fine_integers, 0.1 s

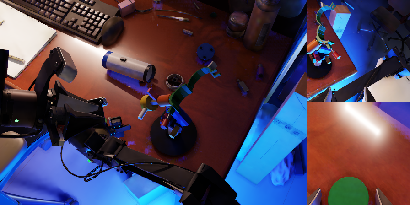R 409 188 12, 75 19 -63, 24 -97 -1, 59. L 256 119 373, 19 -85 -49, -82 -41 40, 35. Camera 2 -4 879, 48 4 -88, 2 -100 -3
40943,18791,1248,-27218,-3226,-12882,5912,25591,11863,37295,19779,-9282,7810,3515

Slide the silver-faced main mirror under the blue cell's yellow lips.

40943,18799,1234,-27217,-3232,-12873,5635,25589,11860,37311,19777,-9281,7806,3486
